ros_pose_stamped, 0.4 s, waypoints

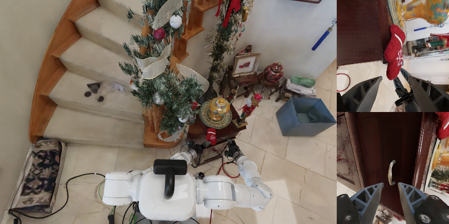R 464 -455 -34, 83 16 -53, 50 19 85, 26. L 411 -273 26, 59 -73 -34, 3 -40 92, 44. Camera -157 3 1382, 52 1 -85, 4 -100 1
right_pose: {position: {x: 0.4642, y: -0.4546, z: -0.0344}, orientation: {x: 0.526, y: 0.698, z: 0.361, w: 0.325}}
right_gripper: {position: 0.0265}
left_pose: {position: {x: 0.4108, y: -0.2734, z: 0.0257}, orientation: {x: 0.799, y: 0.183, z: 0.251, w: 0.516}}
left_gripper: {position: 0.0438}

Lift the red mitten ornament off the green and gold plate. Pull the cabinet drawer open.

right_pose: {position: {x: 0.5129, y: -0.4446, z: -0.0682}, orientation: {x: 0.517, y: 0.706, z: 0.364, w: 0.319}}
right_gripper: {position: 0.0255}
left_pose: {position: {x: 0.4416, y: -0.3178, z: 0.0070}, orientation: {x: 0.799, y: 0.183, z: 0.263, w: 0.509}}
